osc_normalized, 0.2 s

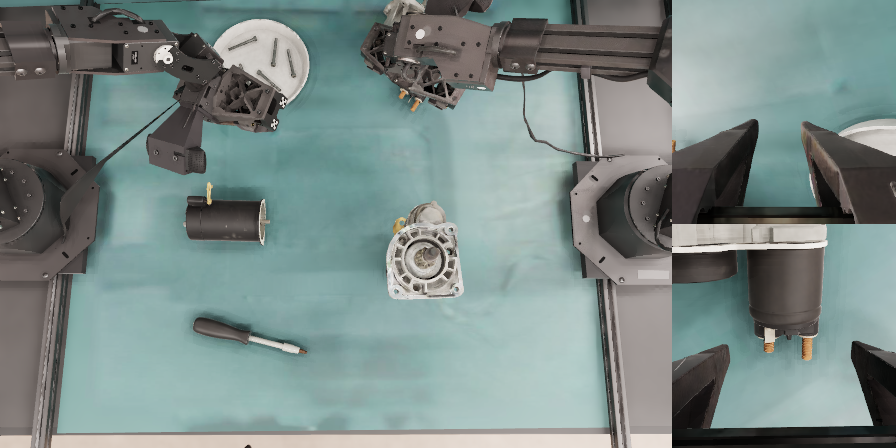R 203 -119 82, 27 -19 -94, -53 -85 2, 65. L 115 109 109, -7 -40 -91, 35 85 -40, 22. Camera -164 13 799, 19 -2 -98, 1 -100 2

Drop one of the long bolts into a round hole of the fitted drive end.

[0.003, -0.002, -0.002, 0.000, 0.000, 0.000, -0.89, 0.143, 0.065, -0.054, 0.301, -0.106, 0.347, 0.39]
